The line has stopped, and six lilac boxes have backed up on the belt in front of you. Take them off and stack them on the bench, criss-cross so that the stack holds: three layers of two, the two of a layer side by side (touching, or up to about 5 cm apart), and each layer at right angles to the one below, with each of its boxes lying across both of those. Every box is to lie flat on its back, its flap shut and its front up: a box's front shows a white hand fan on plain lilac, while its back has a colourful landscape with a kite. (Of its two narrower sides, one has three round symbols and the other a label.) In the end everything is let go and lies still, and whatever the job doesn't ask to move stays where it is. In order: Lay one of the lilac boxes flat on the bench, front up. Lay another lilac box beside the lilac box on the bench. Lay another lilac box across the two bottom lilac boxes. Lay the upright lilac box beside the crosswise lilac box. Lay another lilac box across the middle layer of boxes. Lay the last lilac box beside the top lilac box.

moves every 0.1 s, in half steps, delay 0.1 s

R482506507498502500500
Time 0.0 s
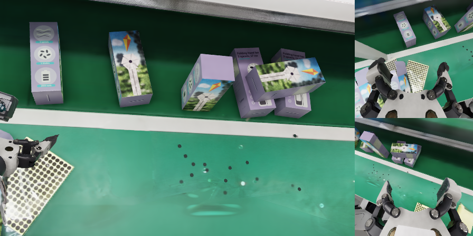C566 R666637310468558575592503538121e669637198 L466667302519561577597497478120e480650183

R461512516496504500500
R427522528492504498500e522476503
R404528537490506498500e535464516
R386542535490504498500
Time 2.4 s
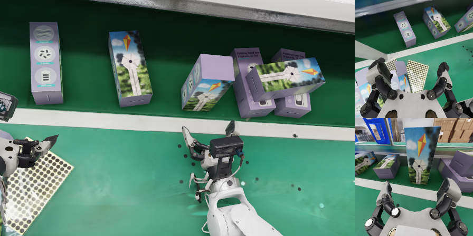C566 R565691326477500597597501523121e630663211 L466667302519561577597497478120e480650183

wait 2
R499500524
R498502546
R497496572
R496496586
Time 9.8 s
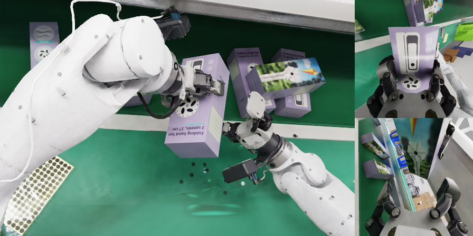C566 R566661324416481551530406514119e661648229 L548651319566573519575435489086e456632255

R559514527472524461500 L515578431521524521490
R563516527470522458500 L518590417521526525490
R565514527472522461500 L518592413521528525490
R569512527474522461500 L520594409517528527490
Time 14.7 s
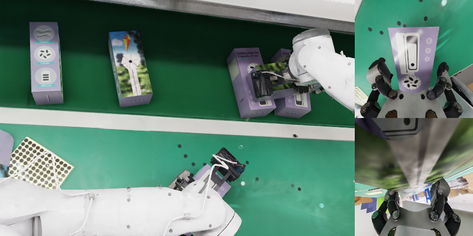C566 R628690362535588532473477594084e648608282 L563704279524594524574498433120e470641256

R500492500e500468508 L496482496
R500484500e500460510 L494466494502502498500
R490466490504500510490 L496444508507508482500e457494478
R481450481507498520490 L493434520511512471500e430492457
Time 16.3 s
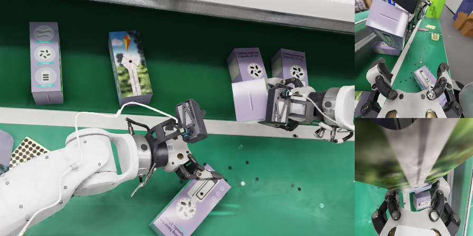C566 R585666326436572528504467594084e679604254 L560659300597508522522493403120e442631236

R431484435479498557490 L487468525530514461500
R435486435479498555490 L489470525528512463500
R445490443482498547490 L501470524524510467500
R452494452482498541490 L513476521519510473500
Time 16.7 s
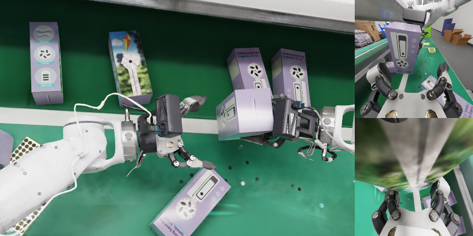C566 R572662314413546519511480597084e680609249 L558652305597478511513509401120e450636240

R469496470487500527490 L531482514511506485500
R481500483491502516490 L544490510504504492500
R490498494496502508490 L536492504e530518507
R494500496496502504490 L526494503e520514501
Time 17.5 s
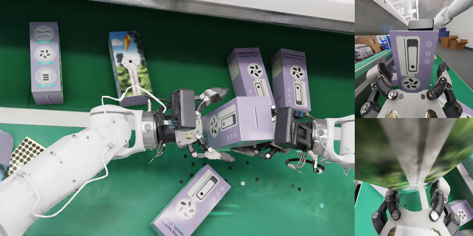C566 R568662309408536516512488598084e680611249 L567649307595469505510514401120e459642245

R496496500
R498496502
hold
hold
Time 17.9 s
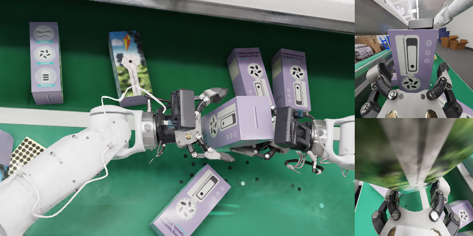C566 R568662309408535516513488598084e680611249 L567649307595469506510514401120e459642245

hold
hold
L500500500500500500460
L500498500500500500460
L500498500500500500460
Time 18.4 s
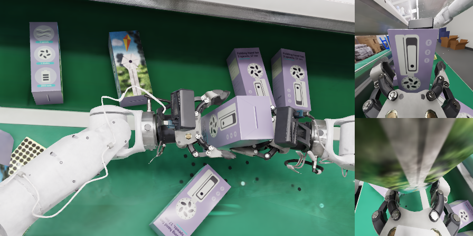C566 R568662310408535516513488599084e680610249 L567649307595470506510514401090e459642245

L500498498500500500469
L500498498500500500473
L502498498500500500474
R500502500500500500537 L502498500500500500474
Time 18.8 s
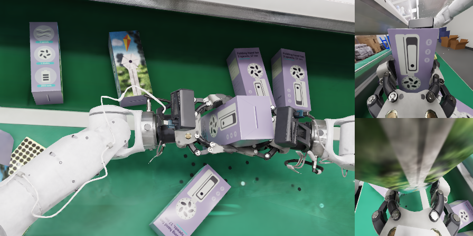C566 R568662310408535516513488599084e680610249 L567649307595470506510514401086e459642245

R500502500500500500537
R500502498500500500530
R502502498500500500510
R506502496
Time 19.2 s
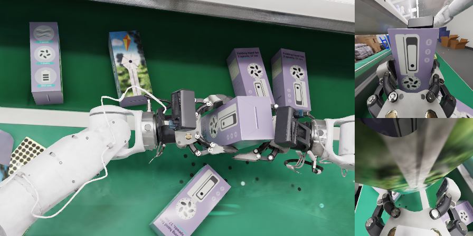C566 R568661309408535516513488598119e680610248 L567649307595470506510514401086e459642245

R508502494
R529502479496504498500 L494508500496496506490
R548500462494506498500 L490518498491492514490
R560524507484520493500 L476534497485486527490
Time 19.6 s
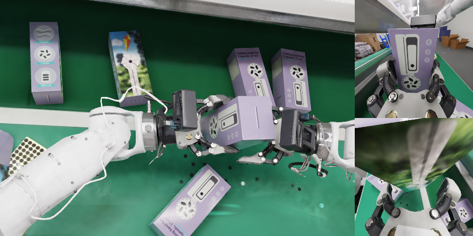C566 R573661306408536518515489598119e682609246 L566651307596475509512511401086e456640243

R559546557475532489500 L470542497480482537490
R556556589473536487500 L466548492478480543490
R551554597475536487500 L467550488476478543490
R555546597475538487500 L467552486476478543490
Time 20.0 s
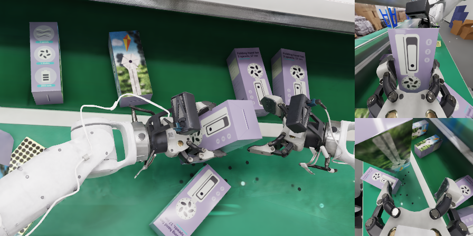C566 R584671321418548531539506592119e682609245 L560661306596508526526500403085e447636236

R562538591473540487500e485520521 L469556486474478543490
R568532585473542489500e487518517 L469556486474478543490
R568530577473542489500 L469556486474480545490
R575528572471542487500 L471556487474480545490e504506498
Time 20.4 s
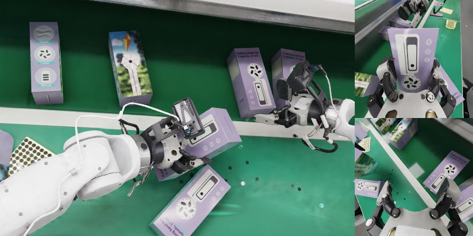C566 R598679338435563542565519573119e679611250 L553674304582544536544492410085e442632233

R575518574473544489500 L473554489474480543490e516518505
R577518574475544489500 L477552489474478541490
R577520570475542487500 L477554487474478543490
R579516570475544487500 L479550489476482541490
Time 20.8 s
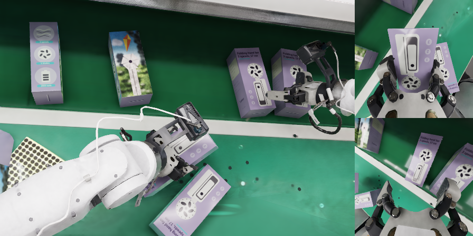C566 R614684353456578545587524544119e675612257 L546687301556575535561491421085e446635236

R579514568475544489500e460518546 L481548489476482539490
R577514566475544489500e452518550 L480546495478482535490
R573520562475544489500 L484542495481486529490
R554522545480534491500 L488540499487490523490
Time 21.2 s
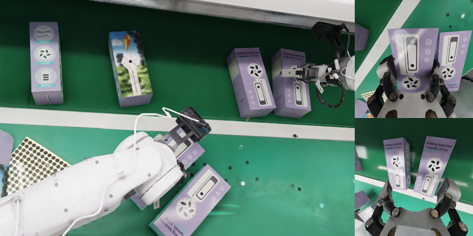C566 R630688365477589539597521509119e666614266 L543696298531591526572495431085e455639243

R534520534484528493500 L492542504493492518490
R517520515490514496500 L496536504498496510490
R504512508 L496528504
R504506502 L496516504
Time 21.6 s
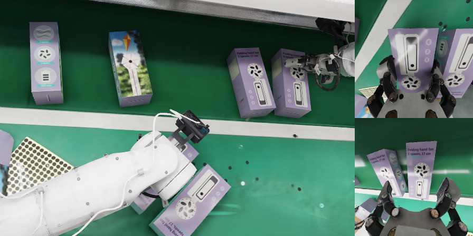C566 R635691370484592535598518497119e659615273 L543703298524594524574498433085e459641246

R502504500 L496508500
L496504502
L496502502
L496502502
L496502502
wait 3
R502518504 L500500500498500500523
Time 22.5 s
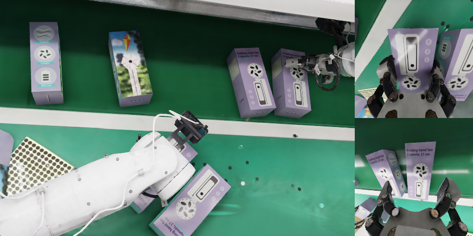C566 R635691370484592535598518497119e658615274 L542704298523594524574499433085e459641246

R502534508 L500500500498500500523
R502552508 L500500502500498500518
R502560510
R502554508 Le493488514
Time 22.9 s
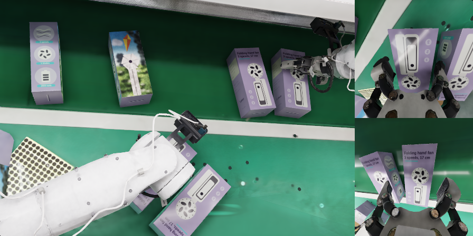C566 R635700372484592536598518497119e653618276 L542704298523594524575499433106e459641246

R502542506 Le493486516
R502528506 L496500502
R502520502
R502510500
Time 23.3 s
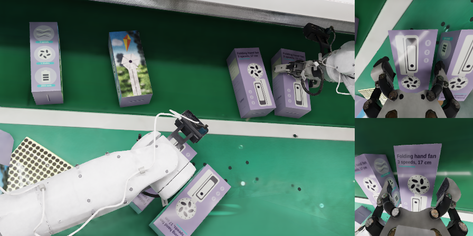C566 R635706374484592535598518497119e647620278 L542704298523594524574499433106e459640248

R502504500
hold
hold
hold
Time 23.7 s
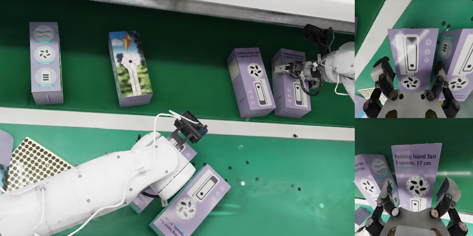C566 R635707374484592535598518497119e646621279 L542704298523594524575499434106e459640248

hold
hold
R500500500500502500460 L496478496
R500500500500502500460 L494454494
R498500500500500500460 L461446518498486500500
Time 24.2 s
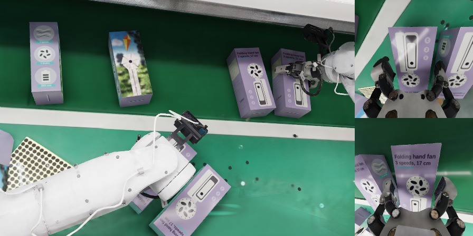C566 R635707374485592535598518496089e646621279 L541700297523595523575498434106e456638248

R500500500500500500469 L432450543496474498500
R500500500500500500474 L403464565496468500500
R500500500500500500475 L394476575494466500500e458458504
R500500500500502500475 L386486579494464502500e462456506
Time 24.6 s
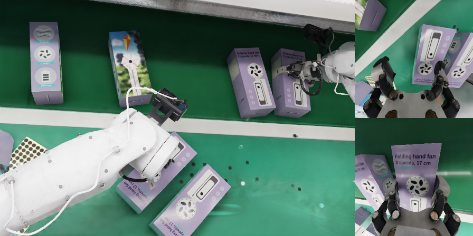C566 R635707374485592535598518496084e647620278 L525693306520596522587494450106e450633248

L384486582496464504500
R500494500 L386490577494464504500
R500488500 L384492574494464504500
R496460492500492502490 L384492572496464504500
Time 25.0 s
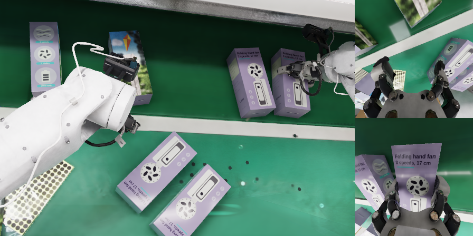C566 R635707373485592535598517496084e649619277 L502691322512597522596494474106e446627249

R493432488500484502490 L386490573496462504500
R479410469502474504490 L386490571494462504500
R464404450502464506490 L388488571494462504500e502470532
R445420429502462506490 L401490563494466502500e506468536
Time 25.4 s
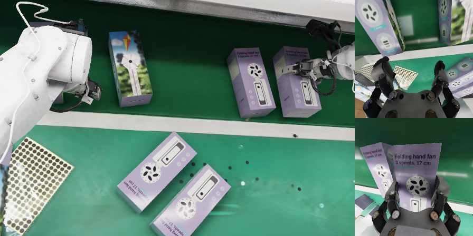C566 R631692366476592530597520514084e659615273 L480689336504598520600496501106e445623252

R430434423502464506490 L407490558496468504500
R412456412500470504490 L444506535498478504500
R406470413502476502490e530512463 L477518517498486502500
R400486409502478502490e518522469 L496516506498494500500
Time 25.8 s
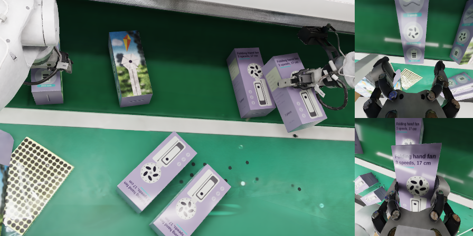C566 R617683351469592526592522532084e668612266 L467689343499598518599498517106e447619257

R398496407500480504490 L498506502
R398498407500482502490 Le496484506
R398500409502482500490 Le494482508
R398500407500482500490 L494500502
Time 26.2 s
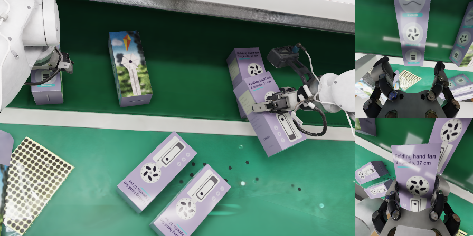C566 R594682331465591521586522546084e670616262 L467691344499598518598498518106e447619258

R396500407500484500490
R394498409502484500490e471536511
R392496407500482500490e461542516
R390494405500484500490
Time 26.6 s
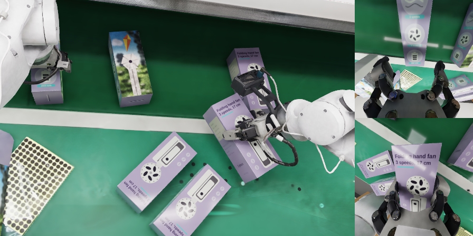C566 R574683312464592518581521555084e665621265 L467691344498598517598498518106e447618259

R392494409502484500490 Le494482506
R394496407500482500490 Le494480506
R396494407500484498490 L494496500
R398494411500484498490
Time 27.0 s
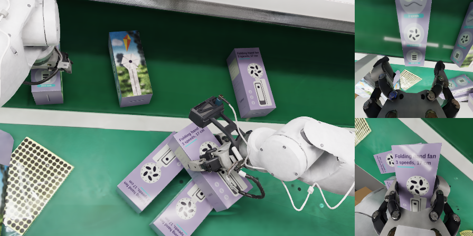C566 R553683294464592515576519562084e652627271 L467691344498598518598499518106e446616259

R400492415502484500490e412528530
R417496428502486498490e419524522
R427502432500488500490
R452516460500492500490
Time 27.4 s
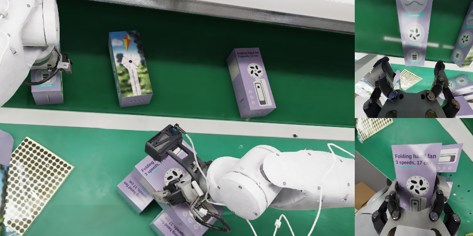C566 R538682281464592513570518569084e639631276 L467691344498598517598498518106e446616259

R473526477500492500490 Le496486506
R490528492 Le496484506
R496526496 L496500502
R498514498
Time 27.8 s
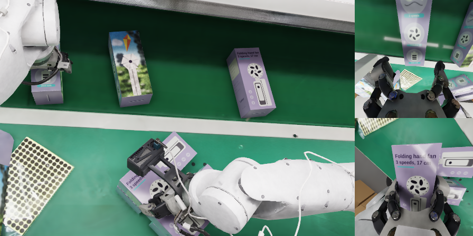C566 R533687277463592511567518572084e633634276 L467691344498598518598498518106e446614260

hold
hold
hold
hold
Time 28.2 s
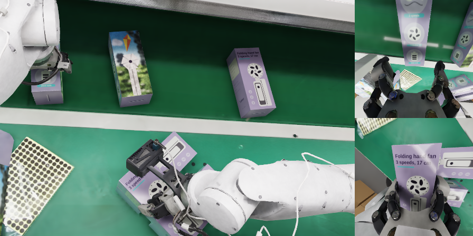C566 R532688276463592511567518572084e633634275 L467691344498598517598498518106e446614260

hold
R502502500500500500537 L500514504
R502502500500500500537 L498530506
R502500500498500498530 L500546504
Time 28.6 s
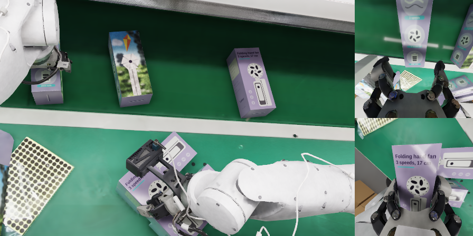C566 R532688276463592511567518572109e633635275 L467693345498598518598498518106e447615261

R500498502500500500511 L500558500
R498498502 L502550500
L500540498
L500530500
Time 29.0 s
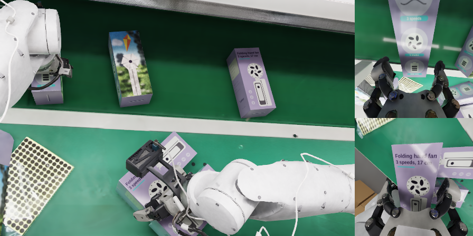C566 R532688276463592511567518572120e633635275 L467702346498598518598498518106e450618262

L500526498
L502514498
L500506498
L500504498
